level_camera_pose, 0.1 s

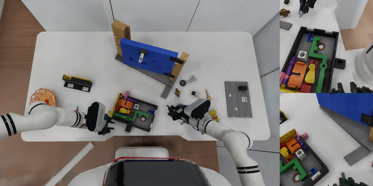R 158 814 137, -49 75 44, 80 19 57, 12. L -121 793 59, 49 87 -4, -8 0 -100, 19. Camera 872, 1 97 25, 100 -1 0
R540704284451575544580519557012 L470698265549587496492500400019

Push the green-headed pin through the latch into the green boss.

R533702283457582537587526542000 L470698265549587496492500400018
